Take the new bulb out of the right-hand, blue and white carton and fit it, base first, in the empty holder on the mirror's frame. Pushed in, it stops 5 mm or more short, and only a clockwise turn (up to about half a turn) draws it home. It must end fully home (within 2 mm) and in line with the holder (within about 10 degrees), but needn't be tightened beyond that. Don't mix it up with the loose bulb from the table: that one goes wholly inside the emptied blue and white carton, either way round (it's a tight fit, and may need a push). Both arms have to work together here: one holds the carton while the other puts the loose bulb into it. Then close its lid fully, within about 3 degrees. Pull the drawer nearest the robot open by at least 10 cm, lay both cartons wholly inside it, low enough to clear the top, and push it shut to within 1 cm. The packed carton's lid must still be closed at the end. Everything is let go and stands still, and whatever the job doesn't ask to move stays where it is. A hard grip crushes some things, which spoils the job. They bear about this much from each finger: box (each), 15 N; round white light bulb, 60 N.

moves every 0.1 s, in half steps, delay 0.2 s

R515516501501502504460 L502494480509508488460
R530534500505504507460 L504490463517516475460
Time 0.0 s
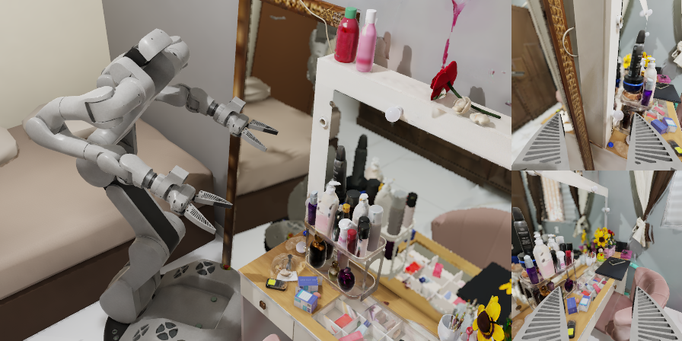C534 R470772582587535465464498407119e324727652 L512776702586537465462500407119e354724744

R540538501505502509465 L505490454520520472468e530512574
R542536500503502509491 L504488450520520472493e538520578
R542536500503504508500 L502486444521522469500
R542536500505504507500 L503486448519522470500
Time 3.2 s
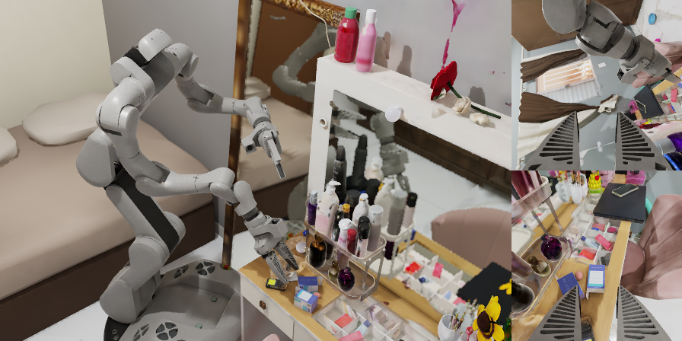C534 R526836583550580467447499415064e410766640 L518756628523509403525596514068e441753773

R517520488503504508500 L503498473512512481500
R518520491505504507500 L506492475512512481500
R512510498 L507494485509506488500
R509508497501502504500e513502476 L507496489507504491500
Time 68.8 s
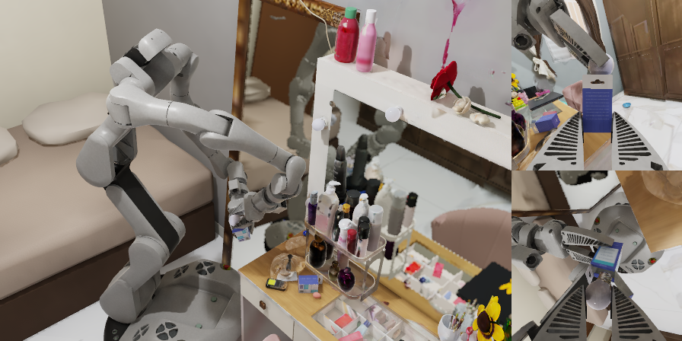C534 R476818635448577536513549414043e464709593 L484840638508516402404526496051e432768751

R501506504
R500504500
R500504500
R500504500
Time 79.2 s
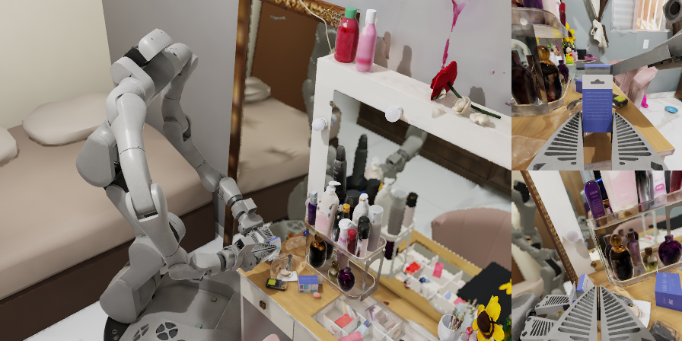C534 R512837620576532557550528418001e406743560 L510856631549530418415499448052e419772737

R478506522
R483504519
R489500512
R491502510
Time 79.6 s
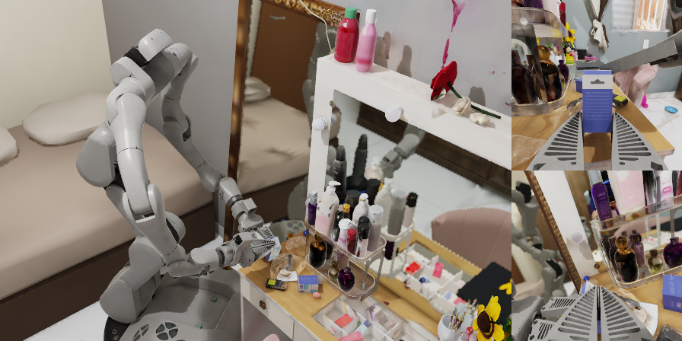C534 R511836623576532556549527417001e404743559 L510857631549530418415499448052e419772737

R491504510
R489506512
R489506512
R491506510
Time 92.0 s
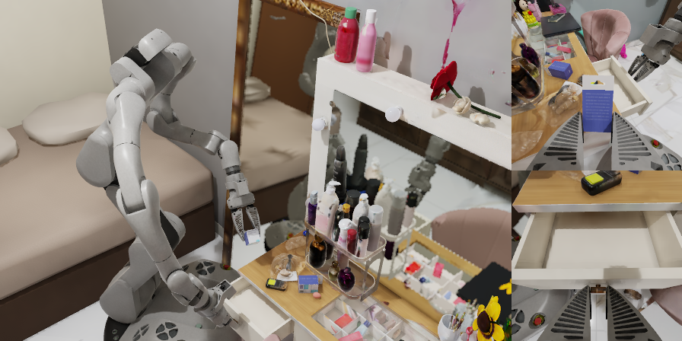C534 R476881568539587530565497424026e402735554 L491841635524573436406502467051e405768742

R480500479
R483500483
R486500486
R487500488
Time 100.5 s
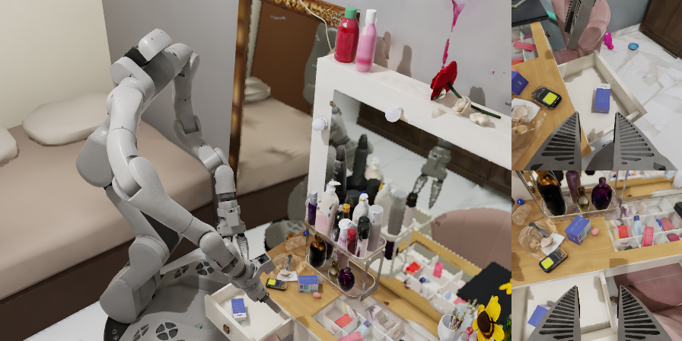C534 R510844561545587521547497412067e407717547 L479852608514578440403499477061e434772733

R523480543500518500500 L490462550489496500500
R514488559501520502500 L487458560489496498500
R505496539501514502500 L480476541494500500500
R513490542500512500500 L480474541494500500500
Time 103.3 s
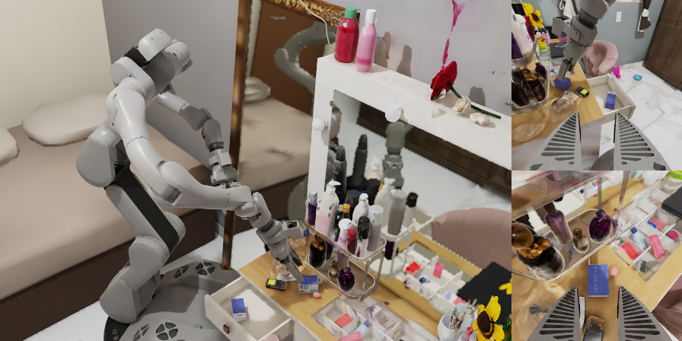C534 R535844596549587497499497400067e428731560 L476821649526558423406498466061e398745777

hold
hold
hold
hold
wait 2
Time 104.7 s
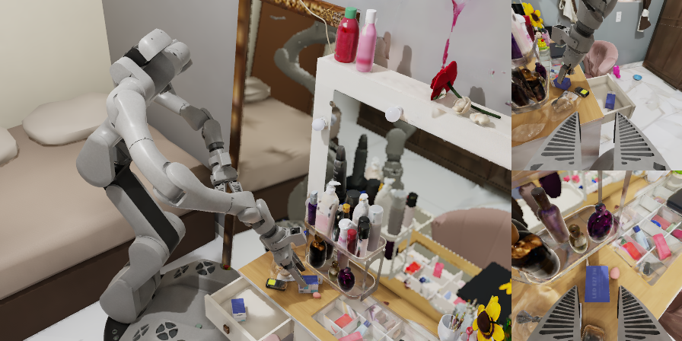C534 R538851595549587497500496400067e431734564 L476821649526559423406498466061e398745777

R510518503
R508514504
R507512502
R505512502
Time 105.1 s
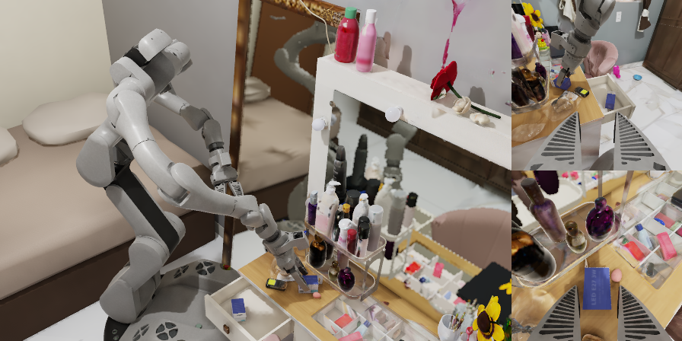C534 R540855595549587497500496400067e433737567 L476821649526559423406498466061e398745777

R505512502
R505512502
R505510502
R505508502
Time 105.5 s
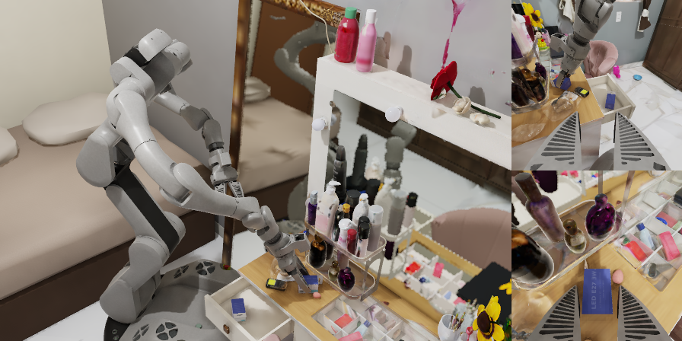C534 R542858596549587497500496400067e434738569 L476821649526559423406498466061e398745777

R503504501
hold
hold
hold
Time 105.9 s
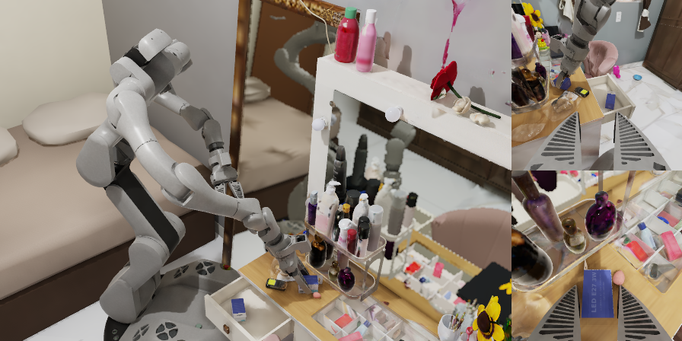C534 R542859596549587497500496400067e435739570 L476821649526559423406498466061e398745777

R501502502500500500495
R500500500500500500495
R500500500500500500495
R500500500500500500495
R500500500500500500495
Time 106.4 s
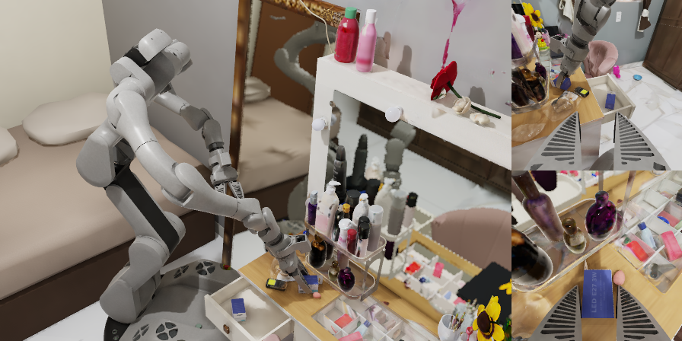C534 R542859596549587497500496400062e435739571 L476821649526559423406498466061e398745777

R500500500500500500495
R500500500500500500495
hold
hold
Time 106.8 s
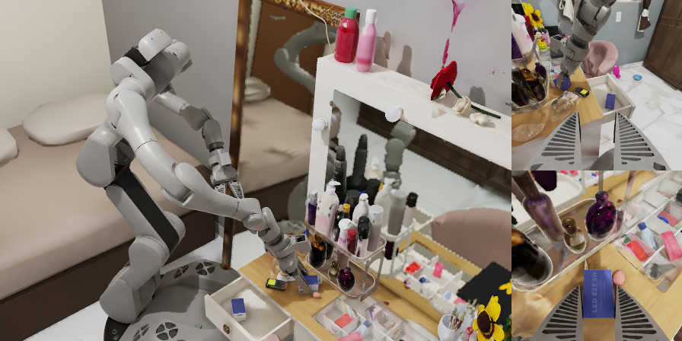C534 R542859596549587497500496400056e435739571 L476821649526559423406498466061e398745777

R500500500500500500508
hold
hold
hold
hold
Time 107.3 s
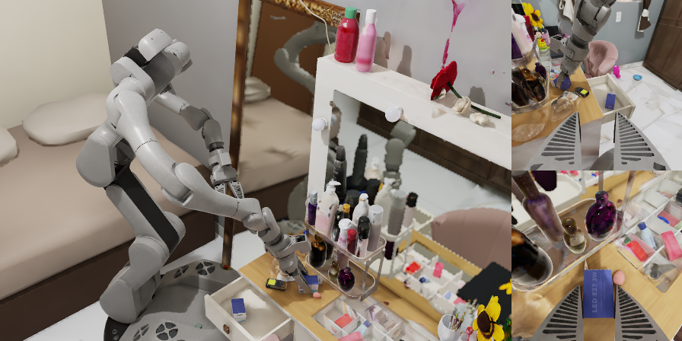C534 R542859596549587497500496400056e434738570 L476821649526559423406498466061e398745777

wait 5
R497464499
R497428497
R479418476500494500500
R463426460501490497500
R445462447500488500500
R438490445498486501500
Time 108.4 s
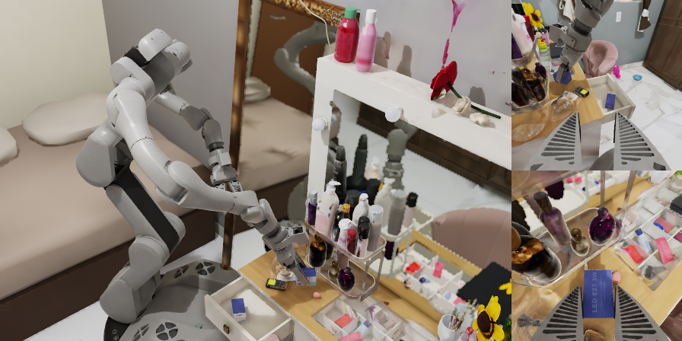C534 R539848595549587499503497400056e431733563 L476821649526559423406498466061e398745777

R442500448498486501500e440490468
R443500452500486500500e438492473
R435508453501488502500
R435510453499488503500
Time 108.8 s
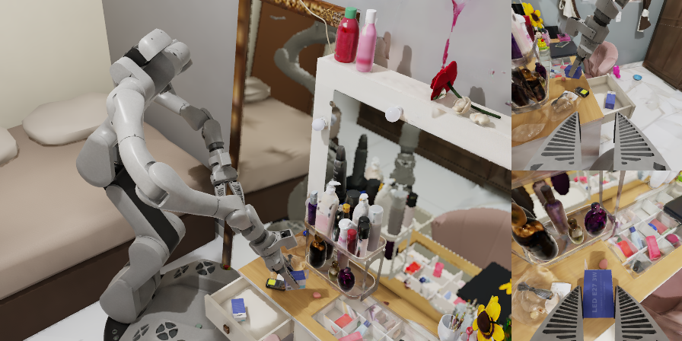C534 R528845586550586504514497401056e419727554 L476821649526559423406498466061e398745777

R437508454498488501500
R443502452500488500500
R447500453500488500500
R452510453499488498500
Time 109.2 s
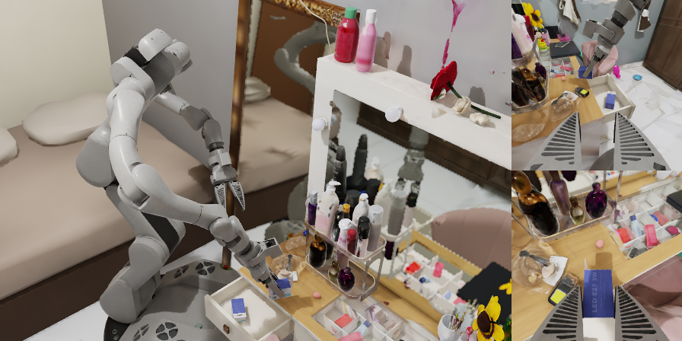C534 R514848578548587509524497403056e408725550 L476821649526559423406498466061e398745777

R451522456499488498500
R454526461500490500500
R467544471
R481562481500498500500
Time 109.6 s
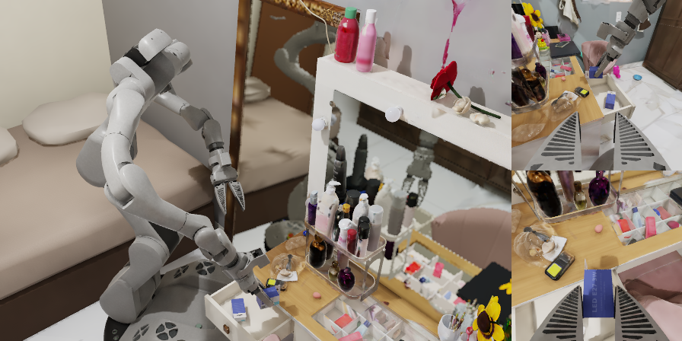C534 R504850570547587514534496406056e401723548 L476821649526559423406498466061e398745777

R483560493e503538516
R490562501e507544519
R494568502
R496560506
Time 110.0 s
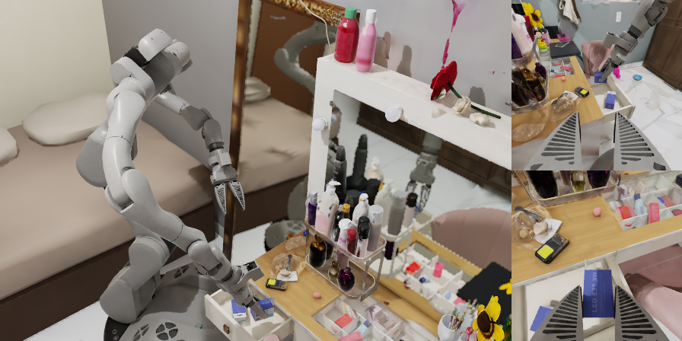C534 R501861566547587514535496407056e400728550 L476821649526559423406498466061e398745777

R504546505
R506538504
R506534504
R508526504
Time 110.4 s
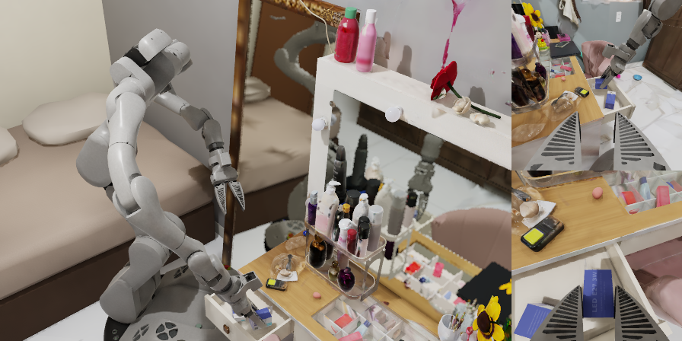C534 R499872566547587514536496407056e403735554 L476821649526559423406498466061e398745777

R508520504
R507516502
R507512502
R507510502
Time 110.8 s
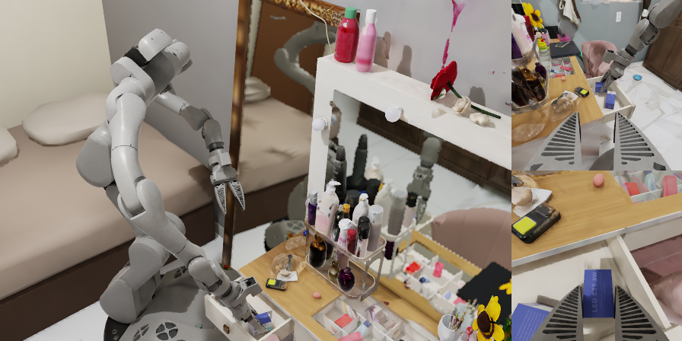C534 R499878566546587514536496407056e405739557 L476821649526559423406498466061e398745777

R507508502
R507508502
R509508501
R509504501
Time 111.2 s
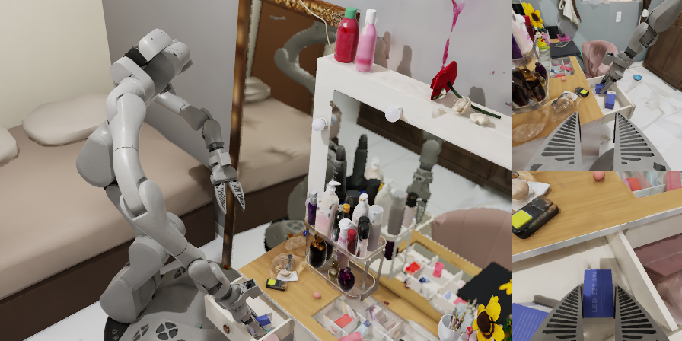C534 R499880566546587514536496407056e406741558 L476821649526559423406498466061e398745777

R507498502
R504498501
R504498501
R504498501
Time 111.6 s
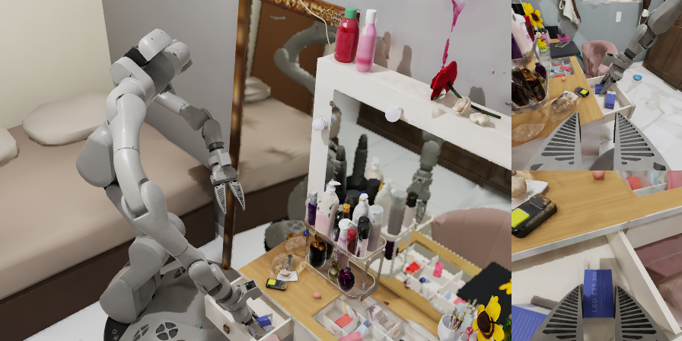C534 R500881566547587515536496407056e406742559 L476821649526559423406498466061e398745777

R504498501
R504498501
R504498501
R504498501
R504498501
R504498501
R504498501
R504498501
R504498501
R504498501502500499514
R504498501502500499511
R504498501500500500506
R506496500
R504498499
R503498497
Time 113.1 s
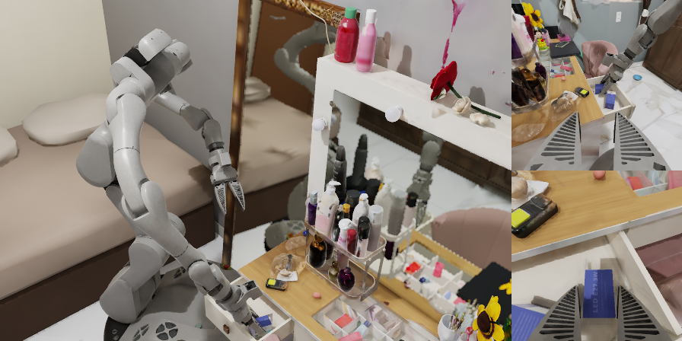C534 R500881567547587515536497407066e406742559 L476821649526559423406498466061e398745777

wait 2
R489474493
R474450488
R460432478
R451424475
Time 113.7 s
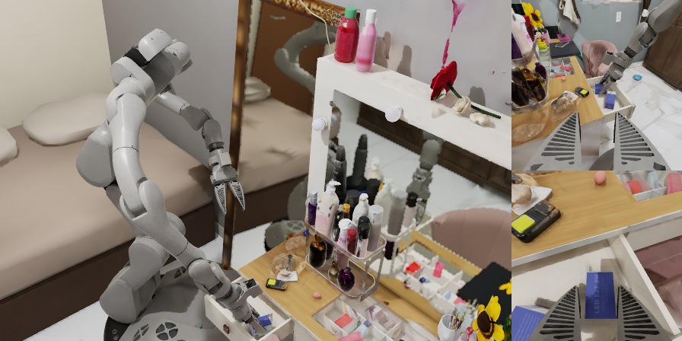C534 R499878567547587516536497407066e404740557 L476821649526559423406498466061e398745777

R436426469500492500500
R422434466500484500500
R418462467498476501500
R425484473499472498500
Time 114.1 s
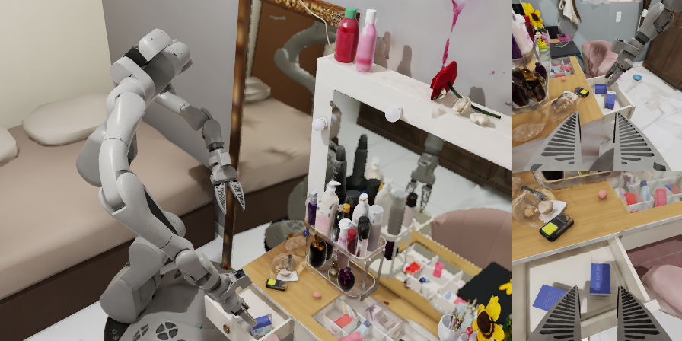C534 R489864563546587518540497409066e394728550 L475821649526559423406498466061e398745777

R443498482499478498500
R440514485500478500500
R429526491501472502500
R440524493501480502500
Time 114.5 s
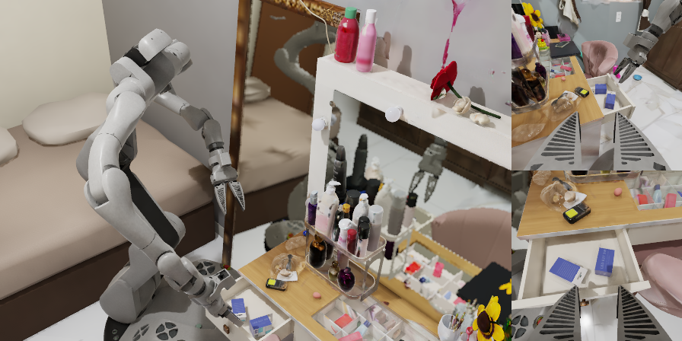C534 R477860558543587525555496417066e386723548 L475821649526559423406498466061e398745777

R465536504501490502500
R477548512
R477550519
R482532515
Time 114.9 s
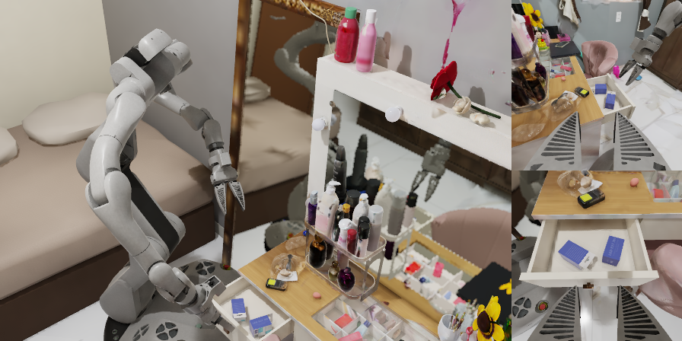C534 R469865556540587529564496423066e387726549 L475821649526559423406498466061e398745777

R485526512
R487526511
R487526511
R489522510
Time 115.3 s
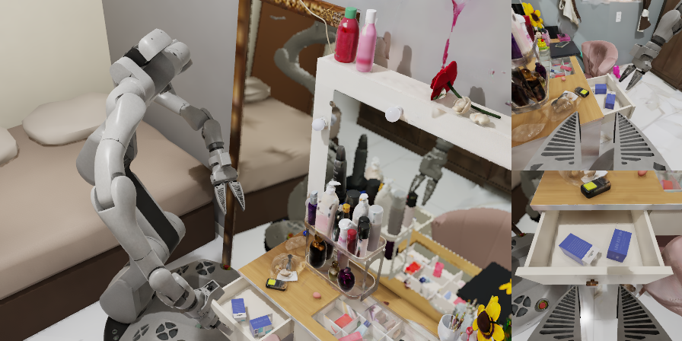C534 R468871557540587529565496424066e389730551 L475821649526559423406498466061e398745777

R491518510
R493516509
R492516507e496516508
R494514506
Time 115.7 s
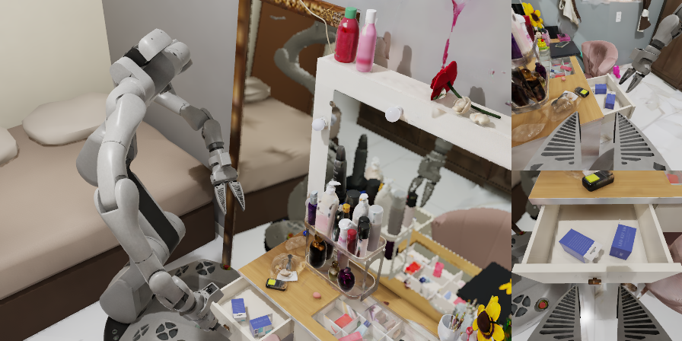C534 R467875558539587529565497424066e390732552 L475821649526559423406498466061e398745777

R484518510
R486512509
R494504506
R495502504
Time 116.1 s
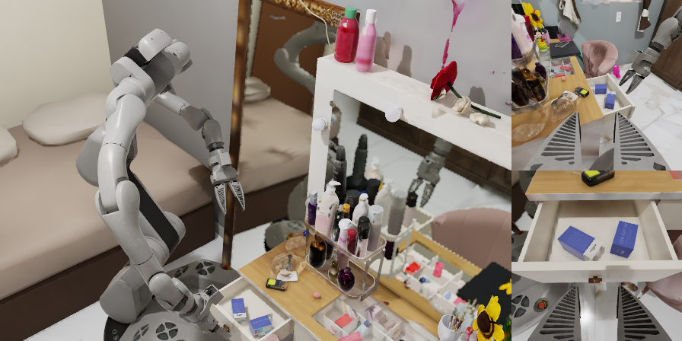C534 R466877558539587529564497424066e390735553 L475821649526559423406498466061e398745777

R496502506
R496500506
R498500505
R497500503
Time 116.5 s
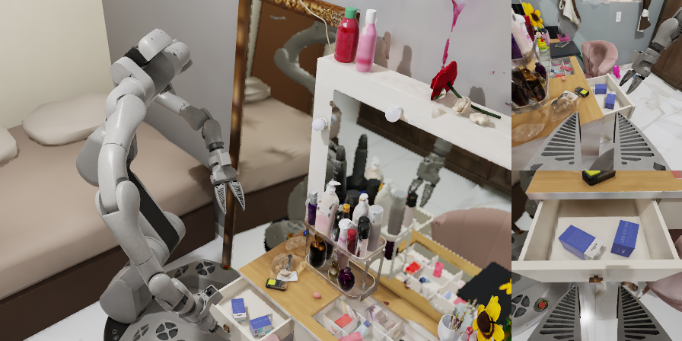C534 R466877558539587529564497424066e390735553 L475821649526559423406498466061e398745777

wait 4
R510500509
R519500519
R528500524
R536498525
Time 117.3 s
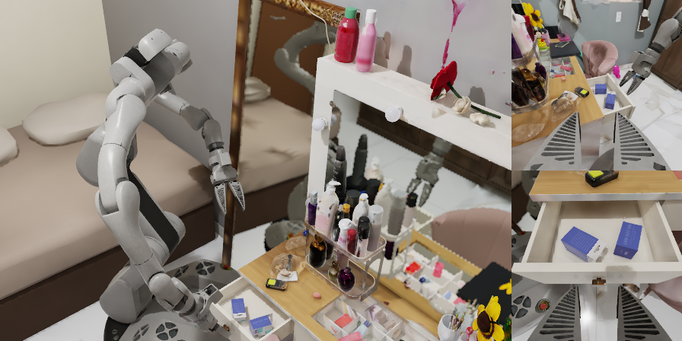C534 R466877561539587530565497424066e390735553 L475821649526559423406498466061e398745777

R548498534
R560498545
R547496532
R547494532
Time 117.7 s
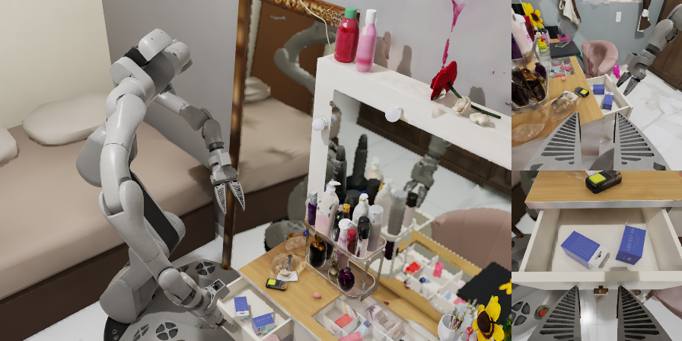C534 R472878566538587530565497424066e393735553 L475821649526559423406498466061e398745777

R556496538
R547494532
R548494534e516514509
R556496538e522518514
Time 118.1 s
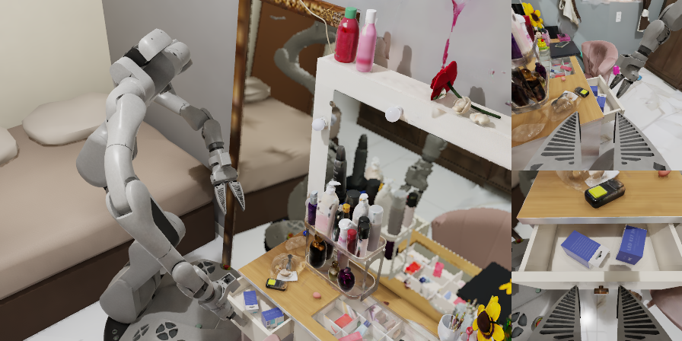C534 R480878574538587530565497424066e397737554 L475821649526559423406498466061e398745777

R537500534
R530502532
R535502532
R542498536
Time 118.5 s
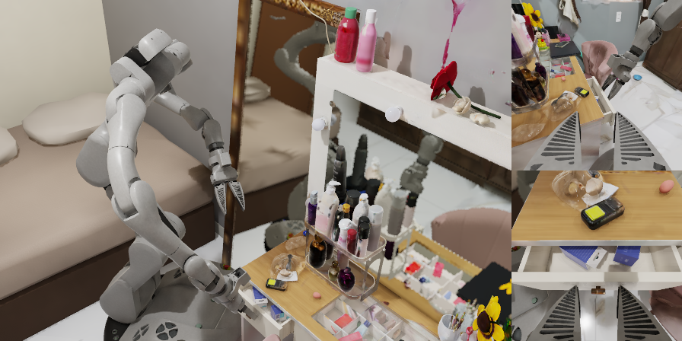C534 R489877579539587530565497424066e401739556 L475821649526559423406498466061e398745777

R538496529
R531496521
R527496518
R524496515
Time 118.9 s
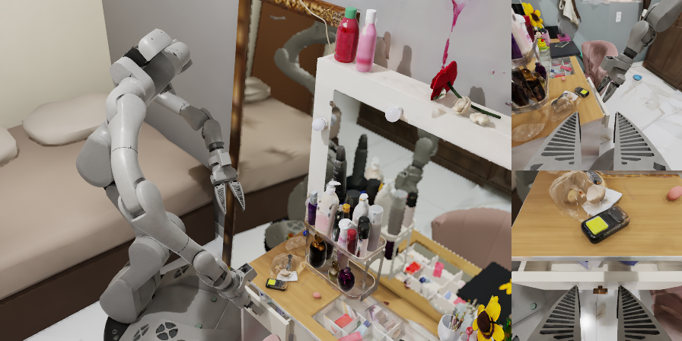C534 R494878585539587530565497424066e405741558 L475821649526559423406498466061e398745777

R519496510
R515496507
R515496507
R518496509
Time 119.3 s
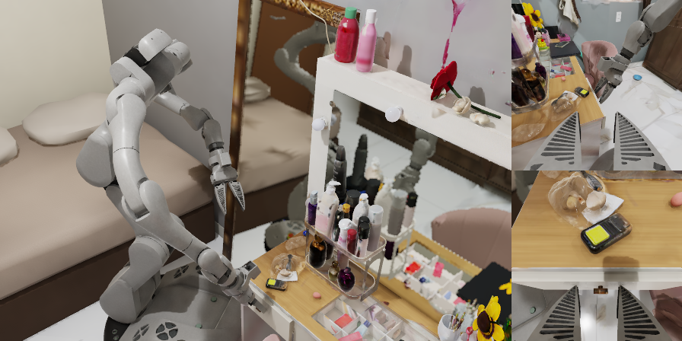C534 R497878588539587530565497424066e407742559 L475821649526559423406498466061e398745777

R518496509
R515496507
R512496504
R509496501
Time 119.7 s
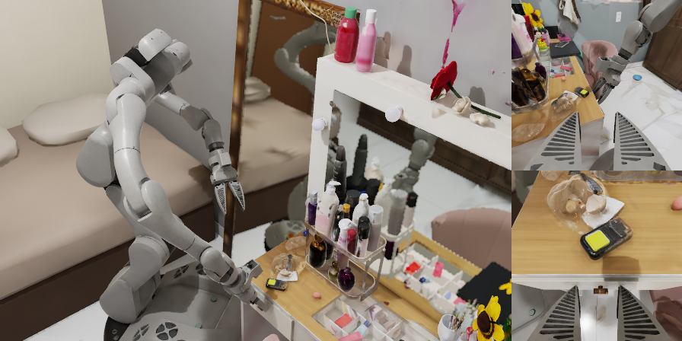C534 R499878589539587530565497424066e408743560 L475821649526559423406498466061e398745777

R508496499
R508496499
R508496499
R506496500
R506496498
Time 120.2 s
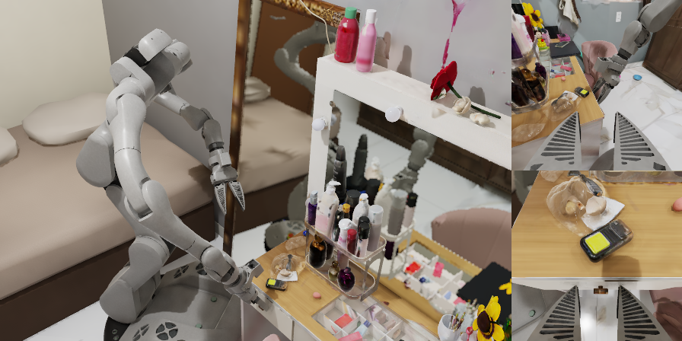C534 R499878590539587530565497424066e409743560 L475821649526559423406498466061e398745777

R504496499
hold
hold
hold
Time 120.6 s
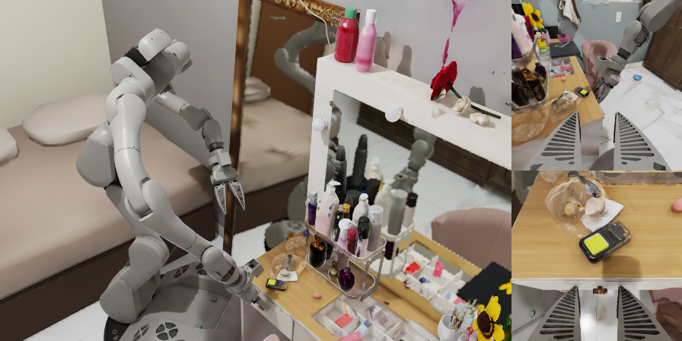C534 R500877590539587530565497424066e408742559 L475821649526559423406498466061e398745777

hold
R486472486
R473446471
R461436456
R452440453
R451438456
R451438456
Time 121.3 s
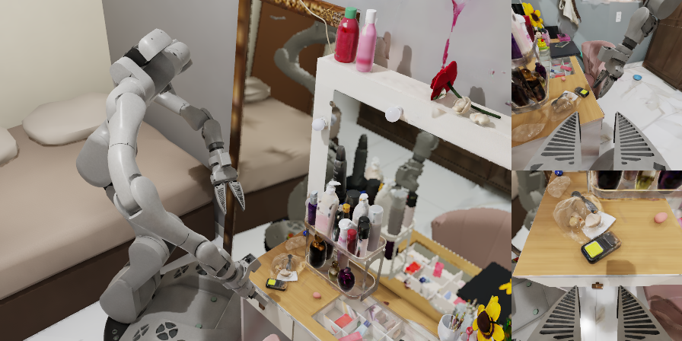C534 R497866585540586531565497424066e402735554 L475821649526559423406498466061e398745777

R466466470
R479494484
R484508497
R483510500
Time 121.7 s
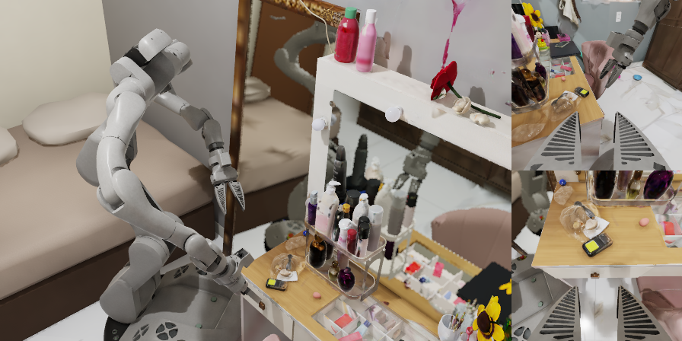C534 R492855579541586530564496424066e395727549 L475821649526559423406498466061e398745777

R489508500e492508503
R494504500
R490506501
R496502501
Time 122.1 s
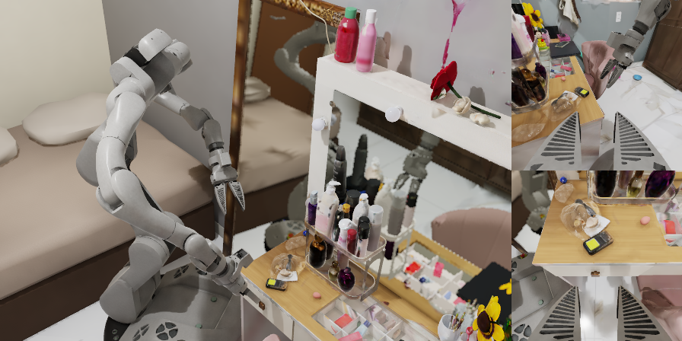C534 R491856579540587530565496424066e394727549 L475821649526559423406498466061e398745777

hold
hold
hold
hold
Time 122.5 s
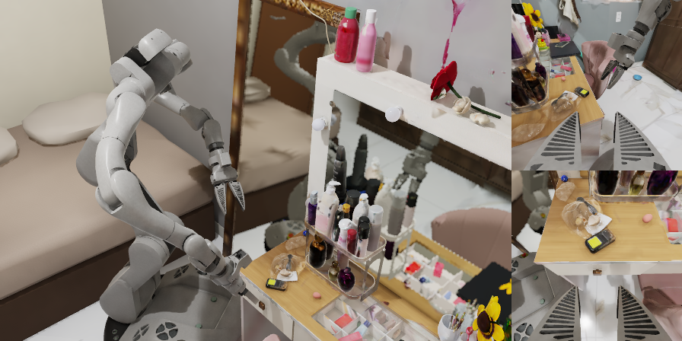C534 R489857579539587530565497424066e394727549 L475821649526558423406498466061e398745777

hold
hold
hold
hold
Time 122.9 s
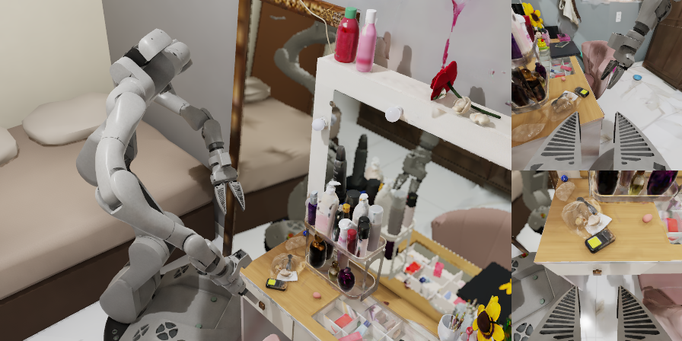C534 R490857579539587530565497424066e394727549 L475821649526558423406498466061e398745777

hold
hold
hold
hold
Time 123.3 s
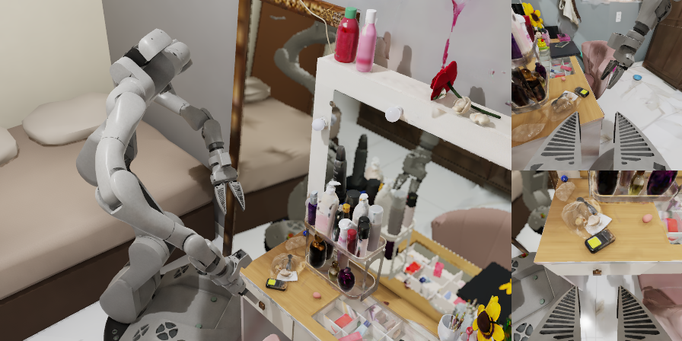C534 R490857579539587530565497424066e394727549 L475821649526558423406498466061e398745777

hold
hold
hold
hold
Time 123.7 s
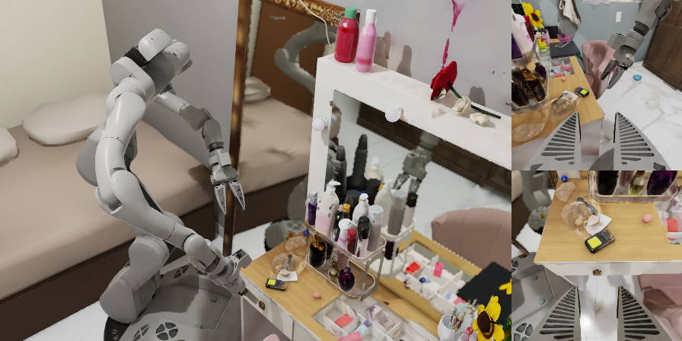C534 R490857579539587530565497424066e394727549 L475821649526558423406498466061e398745777

done
